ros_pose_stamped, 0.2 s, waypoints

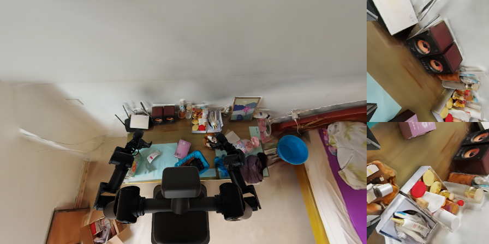R 416 -272 185, 58 35 -74, 64 -75 14, 92. L 429 245 230, 61 -38 -70, -58 -81 -7, 107. Camera 56 -3 1396, 39 -2 -92, -3 -100 1
right_pose: {position: {x: 0.4155, y: -0.2716, z: 0.1849}, orientation: {x: -0.865, y: -0.345, z: -0.358, w: 0.061}}
right_gripper: {position: 0.0917}
left_pose: {position: {x: 0.4289, y: 0.2454, z: 0.2297}, orientation: {x: 0.873, y: -0.296, z: 0.378, w: 0.090}}
left_gripper: {position: 0.1066}

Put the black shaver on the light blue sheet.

right_pose: {position: {x: 0.3981, y: -0.2540, z: 0.1904}, orientation: {x: -0.849, y: -0.419, z: -0.318, w: 0.053}}
right_gripper: {position: 0.0828}
left_pose: {position: {x: 0.4096, y: 0.2605, z: 0.2361}, orientation: {x: 0.857, y: -0.370, z: 0.342, w: 0.105}}
left_gripper: {position: 0.1001}
